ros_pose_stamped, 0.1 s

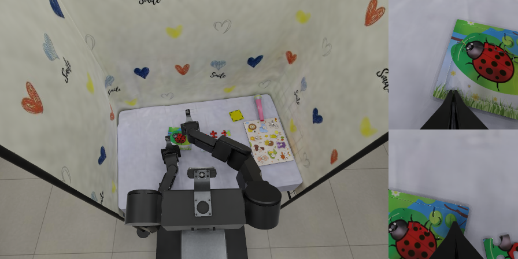R 535 46 38, 43 7 -90, 13 -99 -2, 0. L 427 158 17, 71 10 -69, 16 -99 2, 3. Camera -158 18 1271, 49 0 -87, -4 -100 -2
right_pose: {position: {x: 0.5345, y: 0.0456, z: 0.0383}, orientation: {x: -0.973, y: -0.060, z: -0.222, w: 0.023}}
right_gripper: {position: 0.0000}
left_pose: {position: {x: 0.4273, y: 0.1582, z: 0.0174}, orientation: {x: -0.917, y: -0.076, z: -0.390, w: 0.020}}
left_gripper: {position: 0.0028}

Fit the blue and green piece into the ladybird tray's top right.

right_pose: {position: {x: 0.5410, y: 0.0446, z: 0.0490}, orientation: {x: -0.970, y: -0.066, z: -0.235, w: 0.019}}
left_pose: {position: {x: 0.4255, y: 0.1689, z: 0.0144}, orientation: {x: -0.917, y: -0.076, z: -0.389, w: 0.032}}
left_gripper: {position: 0.0025}
